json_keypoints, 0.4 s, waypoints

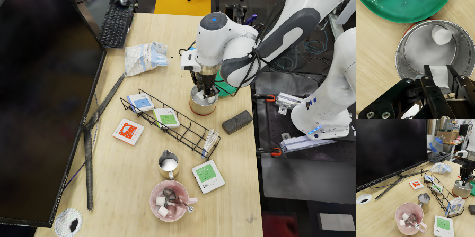R 438 -41 104, -2 -1 -100, -69 73 0, 25. Camera 497 466 854, 3 -46 -89, -100 -8 0
{"arm": {"points": [440.3, -39.8, 223.5, 453.6, -57.4, 103.5, 422.6, -24.7, 103.7]}}

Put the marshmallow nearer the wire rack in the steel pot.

{"arm": {"points": [448.1, -36.9, 195.6, 463.2, -52.6, 75.4, 432.3, -20.0, 75.7]}}
